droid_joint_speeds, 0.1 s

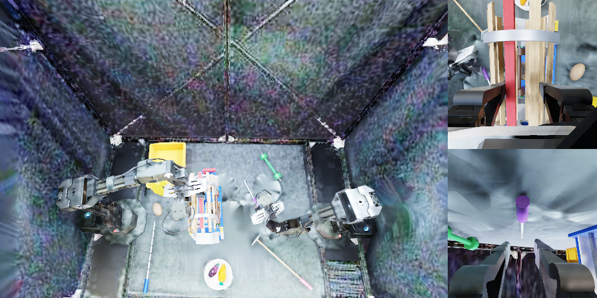R joints 12 2 50 -71 52 131, 92 -147 60, 69 33 -64, -44 90 -1, 27. L joints 10 -8 -7 -12 90 95, 31 103 315, -16 -27 -95, -8 96 -26, 43. Camera -225 -6 1236, 45 2 -89, 2 -100 -1

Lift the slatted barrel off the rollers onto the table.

[0.00, 0.00, 0.00, 0.00, 0.00, 0.00, 0.58, -0.34, -0.24, 0.07, 0.06, 0.28, -0.39, 1.00]
